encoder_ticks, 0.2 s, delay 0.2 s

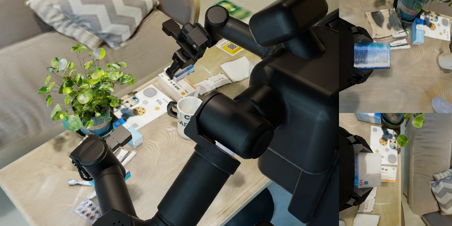R joints -42 -16 25 -73 -93 70 -70, 544 -149 126, 34 -1 -94, -1 -100 0, 92. L joints 0 53 -18 -107 -23 24 -69, 376 317 65, 13 -25 -96, -99 -8 -11, 79. Camera -334 710 1164, 51 -47 -71, -68 -73 0
1567,1866,2333,1222,993,2848,1252,92,2043,2650,1845,832,1786,2319,1262,79

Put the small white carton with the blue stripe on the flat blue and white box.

1543,1862,2414,1188,928,2861,1244,86,2053,2643,1794,772,1745,2311,1257,73
